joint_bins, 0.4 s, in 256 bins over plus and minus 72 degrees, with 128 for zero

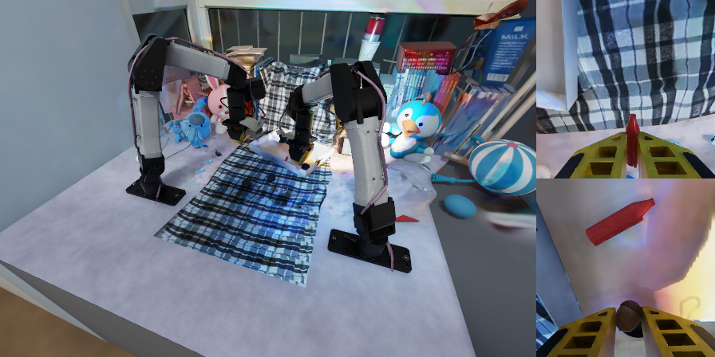R joints 40 122 93 -63 -2 -25, 301 -84 28, -5 0 -100, 90 -43 -5, 19. L joints -36 104 81 -68 0 64, 270 146 89, 0 1 -100, -98 17 0, 6. Camera -417 -215 532, 73 26 -63, 33 -94 -1

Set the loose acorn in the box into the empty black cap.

128 127 136 117 130 124 15 128 128 128 128 128 128 0
